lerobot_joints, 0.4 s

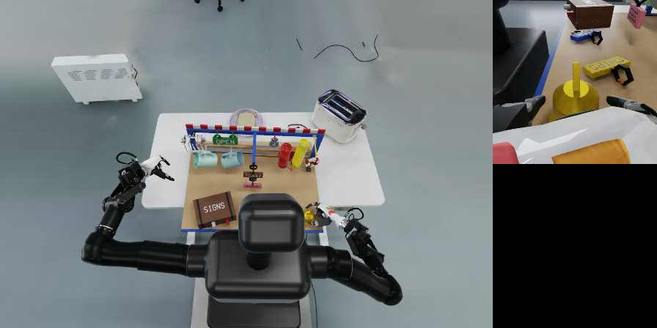R joints -18 -42 78 91 -89 17 20, 285 -256 54, -6 94 -34, 100 7 1, 69, tips -46 103 190, -50 195 197, -51 123 149, -71 125 142, -93 128 136. L joints -56 87 -35 -99 43 -29 28, 382 373 270, 4 -73 -68, 85 38 -37, 91, tips -1 110 174, -4 222 177, 17 140 131, 32 150 122, 53 158 115. Camera -172 33 1299, 51 1 -86, 3 -100 0
{"right_j1.pos": -18.1, "right_j2.pos": -41.7, "right_j3.pos": 78.1, "right_j4.pos": 91.1, "right_j5.pos": -88.6, "right_j6.pos": 16.5, "right_j7.pos": 20.3, "right_grip.pos": 73, "right_thumb_x.pos": -46.1, "right_thumb_y.pos": 103.1, "right_thumb_z.pos": 189.6, "right_index_x.pos": -49.7, "right_index_y.pos": 194.9, "right_index_z.pos": 196.6, "right_middle_x.pos": -51.1, "right_middle_y.pos": 123.1, "right_middle_z.pos": 148.6, "right_ring_x.pos": -71.4, "right_ring_y.pos": 124.5, "right_ring_z.pos": 141.9, "right_little_x.pos": -92.7, "right_little_y.pos": 128.1, "right_little_z.pos": 135.8, "left_j1.pos": -56.5, "left_j2.pos": 87.3, "left_j3.pos": -34.8, "left_j4.pos": -98.8, "left_j5.pos": 42.7, "left_j6.pos": -29.4, "left_j7.pos": 27.8, "left_grip.pos": 98, "left_thumb_x.pos": -1.5, "left_thumb_y.pos": 109.7, "left_thumb_z.pos": 174.4, "left_index_x.pos": -4.3, "left_index_y.pos": 222.3, "left_index_z.pos": 176.8, "left_middle_x.pos": 16.6, "left_middle_y.pos": 140.1, "left_middle_z.pos": 131.2, "left_ring_x.pos": 31.9, "left_ring_y.pos": 149.5, "left_ring_z.pos": 121.6, "left_little_x.pos": 52.5, "left_little_y.pos": 158.4, "left_little_z.pos": 115.1}

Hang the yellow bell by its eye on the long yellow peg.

{"right_j1.pos": -18.1, "right_j2.pos": -41.3, "right_j3.pos": 77.9, "right_j4.pos": 91.5, "right_j5.pos": -88.8, "right_j6.pos": 16.3, "right_j7.pos": 19.9, "right_grip.pos": 76, "right_thumb_x.pos": -46.1, "right_thumb_y.pos": 103.2, "right_thumb_z.pos": 189.6, "right_index_x.pos": -49.7, "right_index_y.pos": 194.7, "right_index_z.pos": 196.7, "right_middle_x.pos": -51.1, "right_middle_y.pos": 123.1, "right_middle_z.pos": 148.6, "right_ring_x.pos": -71.4, "right_ring_y.pos": 124.5, "right_ring_z.pos": 141.9, "right_little_x.pos": -92.7, "right_little_y.pos": 128.1, "right_little_z.pos": 135.8, "left_j1.pos": -56.5, "left_j2.pos": 87.3, "left_j3.pos": -34.8, "left_j4.pos": -98.8, "left_j5.pos": 42.7, "left_j6.pos": -29.4, "left_j7.pos": 27.8, "left_grip.pos": 100, "left_thumb_x.pos": -1.4, "left_thumb_y.pos": 110.5, "left_thumb_z.pos": 174.4, "left_index_x.pos": -3.9, "left_index_y.pos": 221.4, "left_index_z.pos": 177.2, "left_middle_x.pos": 16.6, "left_middle_y.pos": 140.1, "left_middle_z.pos": 131.2, "left_ring_x.pos": 31.9, "left_ring_y.pos": 149.5, "left_ring_z.pos": 121.6, "left_little_x.pos": 52.5, "left_little_y.pos": 158.4, "left_little_z.pos": 115.1}
